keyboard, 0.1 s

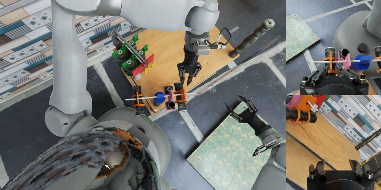R 426 741 143, -42 39 82, 52 -64 57, 64. L 186 670 192, 3 87 -49, -100 -1 -9, 20. Camera 1257, 0 98 21, 100 0 0

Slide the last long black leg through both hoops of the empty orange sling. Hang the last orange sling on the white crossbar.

L> d1 r6 w2 z2
